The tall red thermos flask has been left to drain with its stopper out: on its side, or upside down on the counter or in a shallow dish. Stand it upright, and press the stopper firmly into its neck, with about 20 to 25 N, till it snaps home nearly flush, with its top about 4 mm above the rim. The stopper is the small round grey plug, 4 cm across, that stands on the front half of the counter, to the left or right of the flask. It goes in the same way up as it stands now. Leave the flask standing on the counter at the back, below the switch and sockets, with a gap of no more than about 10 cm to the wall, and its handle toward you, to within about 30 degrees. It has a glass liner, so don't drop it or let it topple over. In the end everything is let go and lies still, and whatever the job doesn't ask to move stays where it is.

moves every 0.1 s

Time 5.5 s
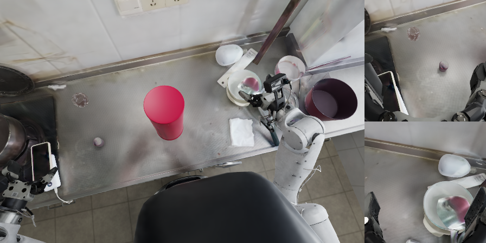C574 R562670342450524583586500552120e586697221 L379666264510528596599505489120e430689171

R495501497500495500500 L509504511496501497460
R489502495500490500500 L518508523492501494460
R490504495500489500500 L524508528492503493460e484492494
R490505495500488500500 L524507527492503493460e479489489
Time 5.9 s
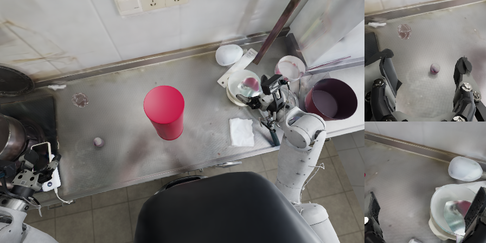C574 R557670340438523575578501563120e590697222 L385669272513536592599494488071e426688172

R490505494500488500500 L525513525489503493460
R491504495500489500500 L525511525490503493460
R489505494500488500500 L525509525491503494460e475487500
R488506494500488500500 L525510526491503493465e471483498
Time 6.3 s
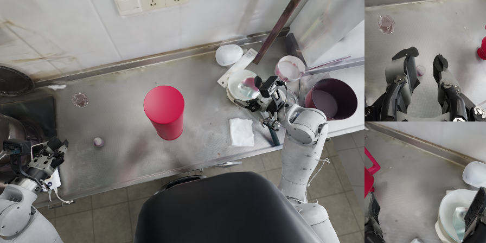C574 R552672337426522564565501576120e595695224 L394673282520546586597482487012e418684172

R489506495500489500500 L524514522490503494480
R488505495500488500500e520490507 L525513522491503493500
R488506494500487500500e524488508 L526511523491502492500e476486513
R489508494500488499500 L525510523491502493500e474483511
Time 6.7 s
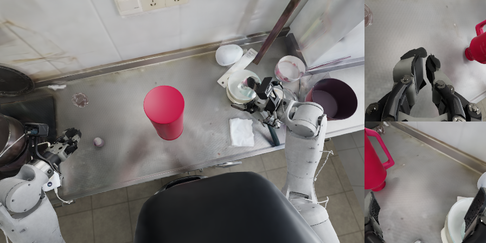C574 R546674334416521550551500586120e602691227 L404678292528554579594469488000e409680176

R489508494500489499500 L525513521490503494500
R488506494500488500500 L527513521490503493500
R488507494500488500500e518487511 L526511520491502493500
R489508495500488500500e519486512 L526510520492502493500e485488522
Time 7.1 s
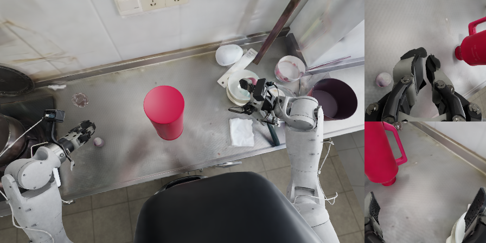C574 R541676331409521535536500593120e608687232 L415683300536561570590458490000e404677185

R488509493500487499500 L528511520491503492500e484487523
R489508494500489500500 L524513517490503494500
R488507495500489500500 L526512518491502493500
R489512493500487498500 L529512519491502492500
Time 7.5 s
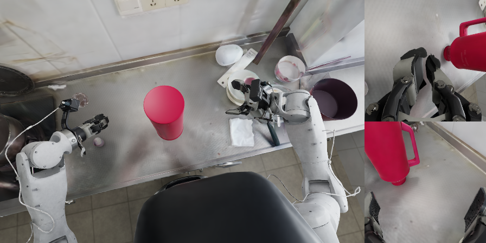C574 R535677328404518520520499598120e619675238 L425688307545566561585447494000e401674195

R491515492499487497500e544427531 L528512517491502492500e498494526
R492516492499487497500e525433535 L528511517491502492500e497492525
R492515493500487497500 L527514516490502493500
R492512494501488498500 L528513515491502493500
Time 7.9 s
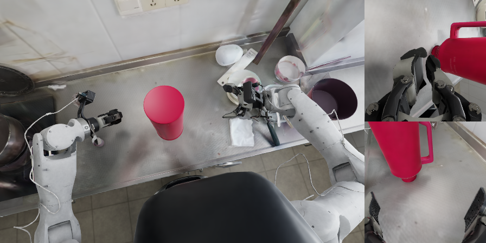C574 R529682324402519504504499600120e629652251 L436693313554567550578438500000e403673206

R492511494501487498500e492452540 L530512515491502493500
R492512494501485498500e484453544 L531513515491502492500e507495526
R492512494501485498500e479457544 L530512514491502492500e505493524
R492513494501483498500e472460546 L527514512491502493500
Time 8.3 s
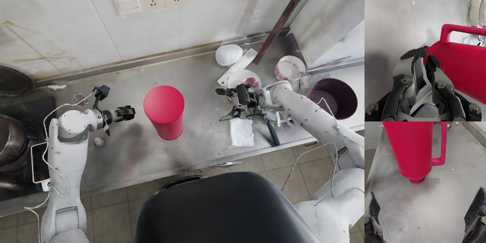C574 R524685321402517489489500599120e625642262 L448698319563567540571430506000e406672216

R492514495502483498500e468466544 L530514512491502493500
R493513496502484497500e468475537 L529514511491502493500
R497508499502491497500 L518508507495501496500
R496506499501495498500 L514506506496500496500e501493511
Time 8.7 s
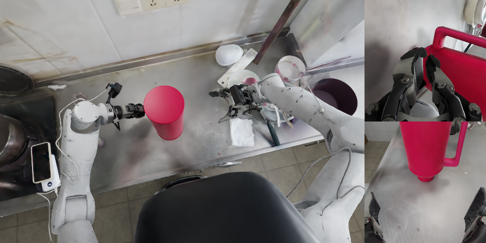C574 R522689318406520473472498596120e615634274 L458703322569564533565425512000e412672224

R495506498500495499500 L514506505495500496500e500492511
R494506497500494500500e483494514 L511509504495501498500
R496506498500495500500e484492513 L511506504497501498500
R498505499500496499500 L510504503497501498500
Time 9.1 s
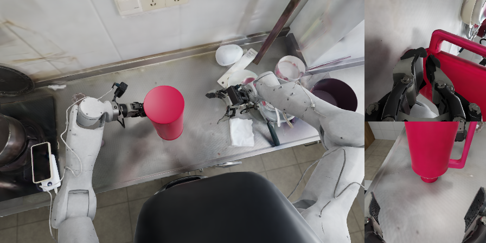C574 R519691317408519466465498594120e609633278 L462705324572564528562423516000e413670227

R498504499500497499500 L508503503498501498500
R498503499 L507502503498500498500
R498503498500498500500e490493507 L507503502e497494505
R498503498500497500500e487491508 L506502502498501499500e496492505
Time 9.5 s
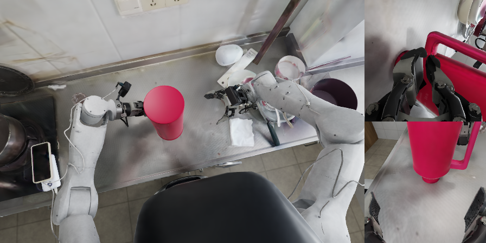C574 R518692316409519463462498593120e606632280 L466706325574562526560422517000e414669229

R499503499501497499500 L502505501498501500500
R499503500 L503502502
L503501500
hold
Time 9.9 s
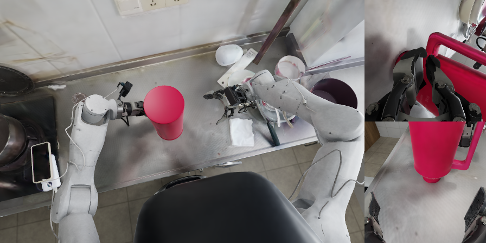C574 R518692316410520462461497592120e604631282 L466707325574562525560422518000e414668231

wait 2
L510503504
L520506508500501500500
L526508510
L525507511500502500500
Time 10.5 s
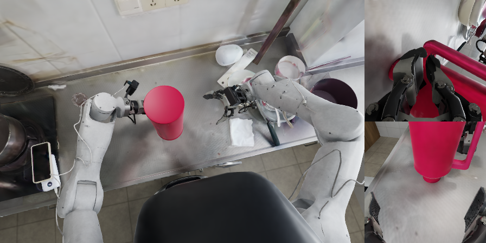C574 R518692316410520462461497592120e604631282 L474709328574562524560422517000e419668234

L522505508500503500500
L520502506500504500500
L518500504500504500500
L519500503500505500500
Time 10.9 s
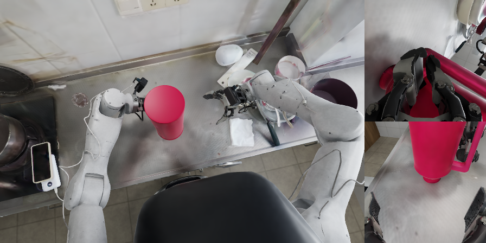C574 R518693316410520462461497592120e604631282 L482710330576562520560422514000e424667239

L519500502500505500500
L519500502500505500500
L519500502500505500500e510489513
L520500501500505500500e511488513
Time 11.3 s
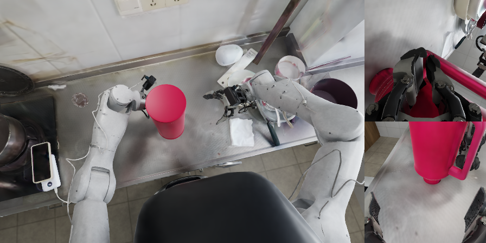C574 R518693316410520462461497592120e604631282 L488710331577561516560421511000e428664243

L511501501500503501500
L510500500500503501500
L511500500500503500500
L513499500500503500500
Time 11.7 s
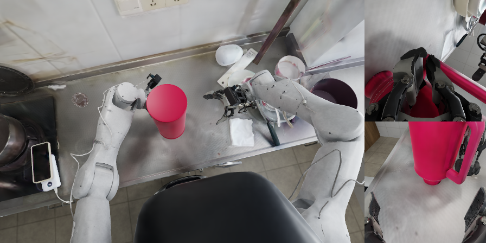C574 R518693316410520462461497592120e604631282 L493710331577562513561422508000e431662246

L508500499
L506500499
L506500499500502500500
L508500499
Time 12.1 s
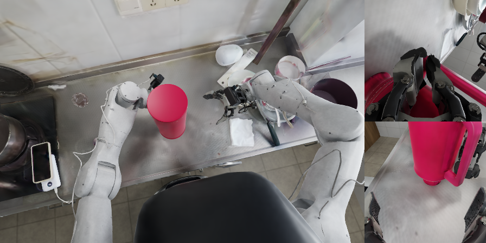C574 R518693316410520462461497592120e604631282 L496710331578562511561421506000e433661247

L507500500
L507500500500501500500
L507501500500502501500
L505501499e501494504
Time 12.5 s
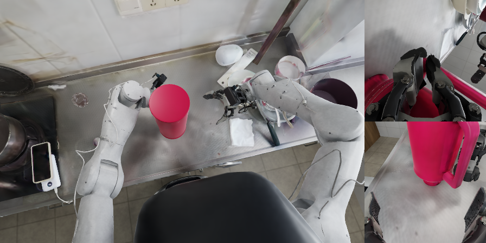C574 R518693316410520462461497592120e604631282 L498710331578562509562421506000e435660249

L502500499e498496502
L498501500
hold
hold
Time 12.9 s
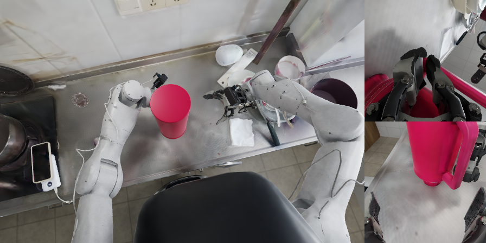C574 R518693316410520462461497592120e604631282 L499710331578562509562422505000e435659249

hold
hold
R491505501 L491496503
R482510502500499500500 L483491506
R480510501 L472489506
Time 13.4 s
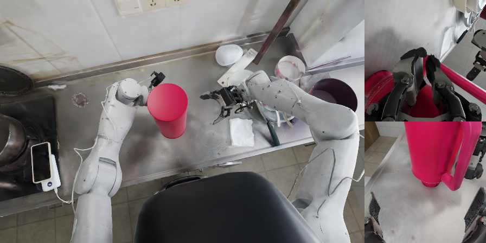C574 R514695317410520461460497592120e601633283 L494708332578563508562422505000e434657250

R483508502 L465490503
R486508502 L461491502
R491505501e486499506 L476493502
R490505501500499500500e485498506 L476494499500497499500
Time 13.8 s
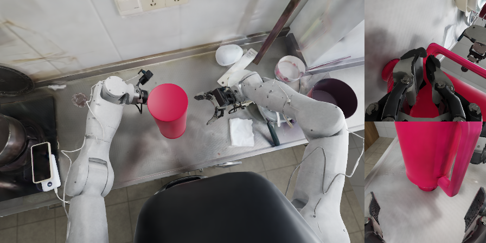C574 R509698317410519461460497592120e595635286 L483705332578562509562422505000e428656249

R489507501 L471494494500495499500
R485507501 L461495493500494500500
R491505500 L478497495500497500500e479499489
R490503499 L479497493500496500540e476499486
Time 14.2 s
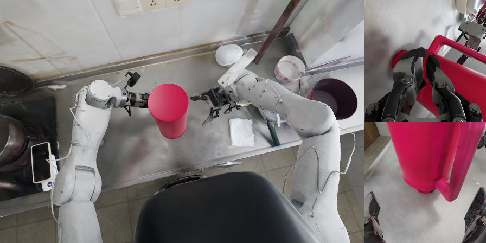C574 R504701317410520460459497591120e591636287 L472703330577562514561421509004e418657243

R488503499 L472498488501495502540
R484504496 L463498486502494503540
R490502497e489498503 L478499490501496501540
R490501496e490496503 L480498489504498504527
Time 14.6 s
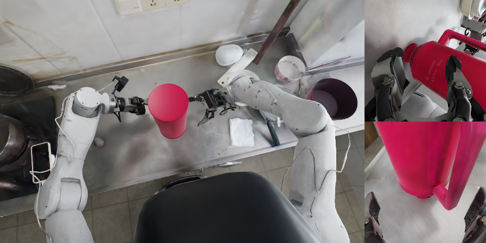C574 R500702317410520461460497591120e588636288 L461702326574564520563423511060e408658234

R488502494 L475499484507500508514
R486502493 L471499483507499509500
R498500491499499500487 L472499482508500510500
R509499489499500500487 L471500480510501511500
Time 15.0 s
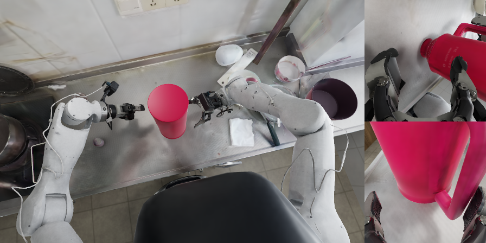C574 R497703314410520460459498591113e587636288 L449702319565571528573432503068e399657224

R511499492500500500491 L476500484508501509500
R509499494500500500487 L476501483507501509500
R509499496500500500488 L473501482509501511500
R508499497500501500492e501492500 L475502484507500510500
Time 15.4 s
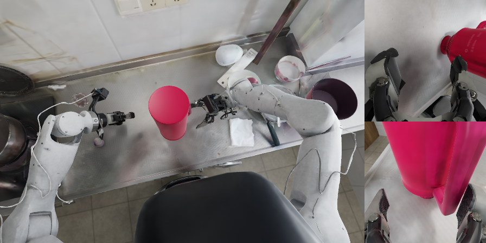C574 R501703312410520461460498592097e591634287 L439702313554576536582444495068e391654212

R507499496500501500486e501491501 L477503483507501509500
R508499495500500500487 L473503481509502511500
R506499496500500500491 L475503483507501510500
R506499496500500500486 L477503483507501509500
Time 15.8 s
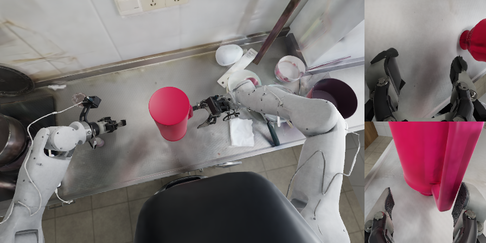C574 R504703311410520462461497592082e592632287 L429703307544578544589457488068e386650202

R506499495500500500487 L473505482509501511500
R506499495499500500492 L475505483507500510500
R505499495500500500486 L478506482507501509500
R506499494500501500487 L474506481509501511500
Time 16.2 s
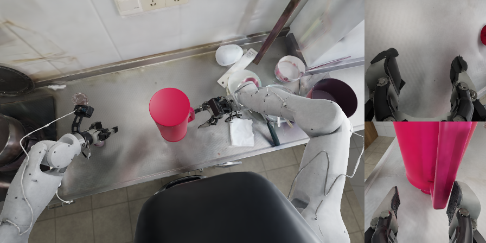C574 R506703309409520463462497592065e594631286 L419704300533578554594472482068e382643191

R505499495500501500491 L476507482506500509500
R501496501e496496502 L477508481506501509500
R498493507499500501500e491496503 L476508482507501510500
R497492509 L477510481506501509500
